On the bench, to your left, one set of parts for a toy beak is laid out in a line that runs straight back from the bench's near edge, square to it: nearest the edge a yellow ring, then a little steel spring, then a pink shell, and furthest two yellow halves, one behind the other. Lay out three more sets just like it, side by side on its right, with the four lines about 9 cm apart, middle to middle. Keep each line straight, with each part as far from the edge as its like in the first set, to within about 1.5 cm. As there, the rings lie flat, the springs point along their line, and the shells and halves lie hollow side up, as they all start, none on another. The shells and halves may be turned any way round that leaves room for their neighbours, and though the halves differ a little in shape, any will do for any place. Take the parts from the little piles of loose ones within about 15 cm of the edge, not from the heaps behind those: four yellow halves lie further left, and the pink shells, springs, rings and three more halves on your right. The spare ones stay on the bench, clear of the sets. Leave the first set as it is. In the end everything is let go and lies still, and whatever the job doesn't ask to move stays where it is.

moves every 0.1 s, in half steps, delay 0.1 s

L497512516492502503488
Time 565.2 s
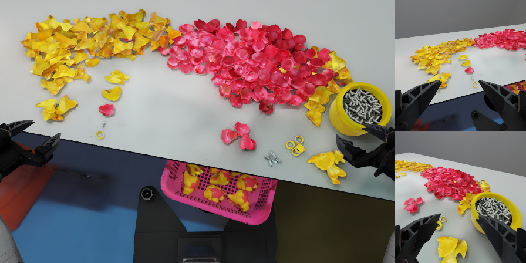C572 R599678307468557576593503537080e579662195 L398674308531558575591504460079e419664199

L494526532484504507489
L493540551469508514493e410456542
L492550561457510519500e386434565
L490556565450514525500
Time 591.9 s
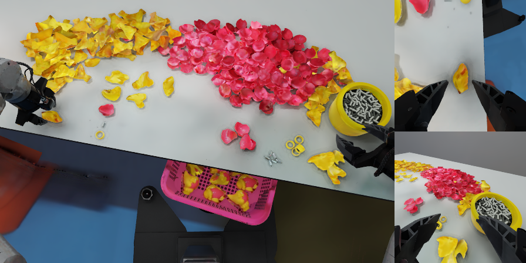C572 R599678307468557576593503537080e579662195 L379709331500600500469500405050e393610260

L498526498
L498520498
L498510498500500500460
L500504498500500500460
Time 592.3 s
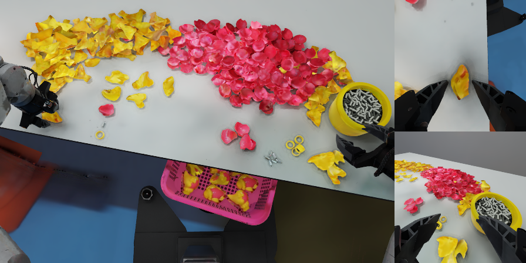C572 R599678307468557576593503537080e579662195 L379713331500600500469500405044e394613262

L500502500500500500463
L500502500500500500465
L500502500500500500465
L500502500500500500465
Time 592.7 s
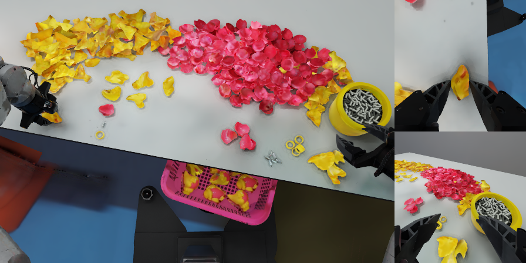C572 R599678307468557576593503537080e579662195 L379713331500600500469500405035e394612261

L500490500
L500478500
L500460500
L500450502
L500448504
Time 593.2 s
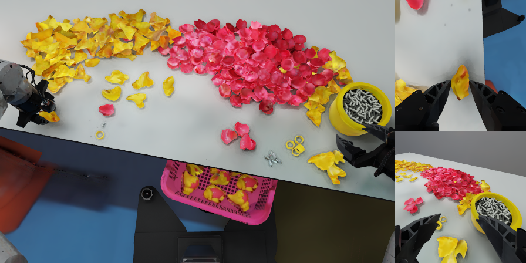C572 R599678307468557576593503537080e579662195 L379708331500600499469499405035e393610260

L502450506
L502470504
L502488504e495504492
hold
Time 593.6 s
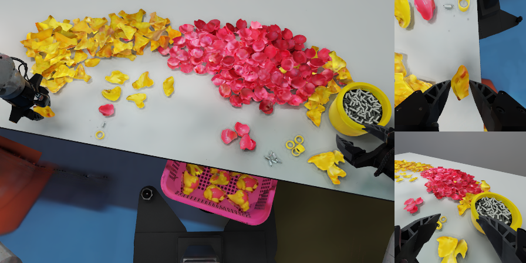C572 R599678307468557576593503537080e579662195 L379701331500600500468500405035e391607258

hold
hold
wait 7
L522500503500504500490
L545500507500506500490
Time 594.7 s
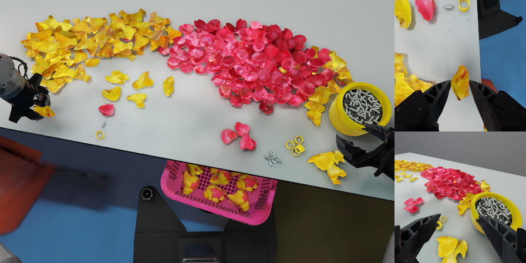C572 R599678307468557576593503537080e579662195 L379701331500600500468500405035e390608258

L573498511500510500490
L587498512500514500490
L609500515502520500490
L619500516500522500490
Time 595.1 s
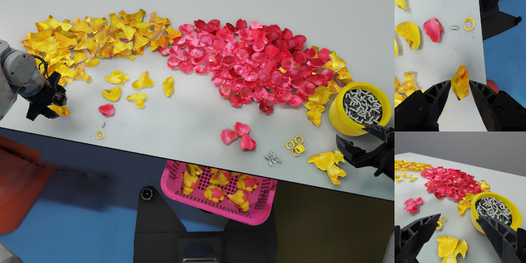C572 R599678307468557576593503537080e579662195 L393701333499600500462499408035e392608259

L633498518500526498490
L636498519500528498490e532516534
L635498517500528500490e538520538
L639502517500528498490
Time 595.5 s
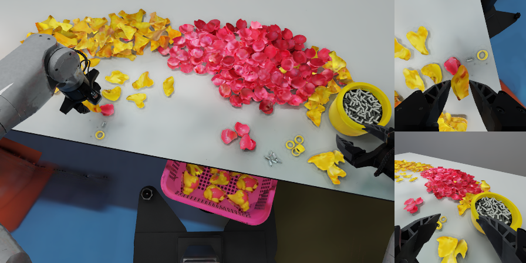C572 R599678307468557576593503537080e579662195 L419701336499600500446499416035e397609265

L637502515500528498490
L635502515500526500490
L631502516500524500490
L625504516500522500490
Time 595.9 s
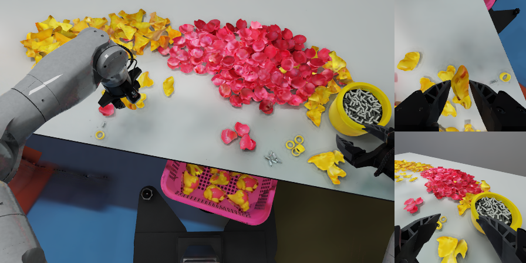C572 R599678307468557576593503537080e579662195 L446701340500600500431500427035e408611274

L605514513500518500490
L591526512500514500490
L557542508500506500490
L532554504
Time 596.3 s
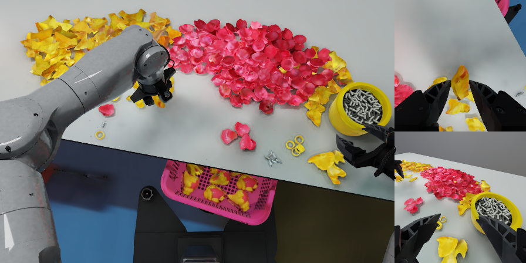C572 R599678307468557576593503537080e579662195 L467704343500600500423500436035e422614281

L508548499
L504536498
L500520500500502500514
L500510498500502500508
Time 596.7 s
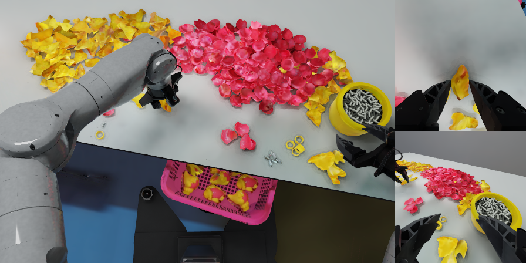C572 R599678307468557576593503537080e579662195 L470711343500600500423500436035e427618282

L500504500500500500507
hold
hold
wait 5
R495516492490482495490 L500484500
